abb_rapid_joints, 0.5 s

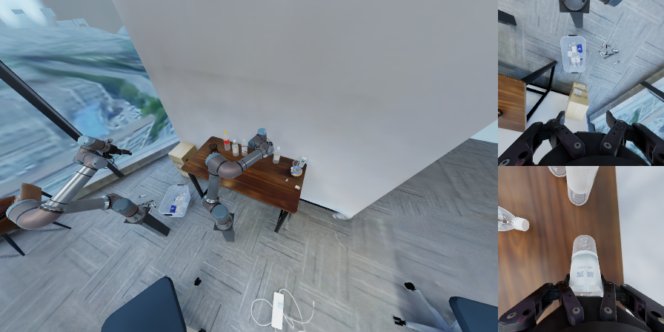R joints 52 -68 75 -105 -92 79, 608 -740 101, 8 -12 -99, 88 -45 13, 60. L joints 72 -127 111 -101 -82 -16, 370 469 261, 48 0 -88, -2 100 -1, 87. Camera -422 -669 1125, 65 5 -76, 7 -100 0
T_ROB_R: MoveAbsJ [51.6,-68.4,75.1,-104.7,-92.1,79.2], vmax, fine, tool0;
T_ROB_R: g_MoveTo 60.2;
T_ROB_L: MoveAbsJ [72.4,-126.6,110.9,-101.5,-81.8,-16.3], vmax, fine, tool0;
T_ROB_L: g_MoveTo 87.2;

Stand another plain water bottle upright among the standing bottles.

T_ROB_R: MoveAbsJ [60.1,-65.8,75.5,-112.9,-118.7,74.1], vmax, fine, tool0;
T_ROB_R: g_MoveTo 19.8;
T_ROB_L: g_MoveTo 87.4;
